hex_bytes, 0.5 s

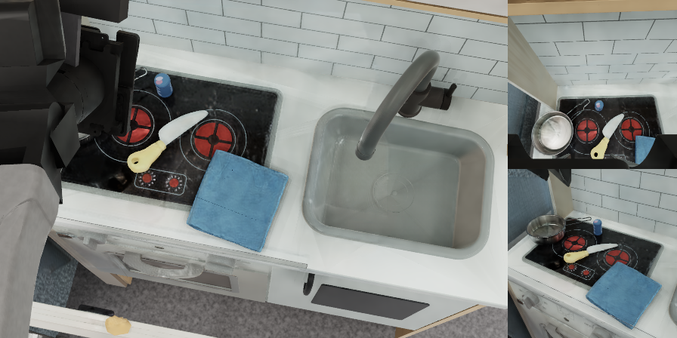R -162 650 304, 13 73 67, 98 2 -21, 45. Camera 905, 0 95 33, 100 0 0

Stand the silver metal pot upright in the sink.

6E5656A2677372186D931
